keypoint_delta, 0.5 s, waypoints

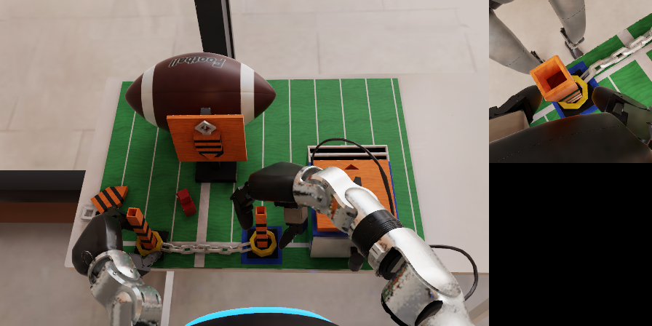R -9 712 304, -21 84 -50, -83 11 54, 53, tips -15 51 130, -16 113 127, -48 44 59. L -199 723 300, 49 81 32, -57 2 82, 49, tips 12 57 125, 13 115 133, 47 44 55. Camera 757, -5 85 52, 100 5 0

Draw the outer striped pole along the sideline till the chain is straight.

R493447501525521531507512520t500501500i500500500 L483474507515502492502502467t500500500i500499500
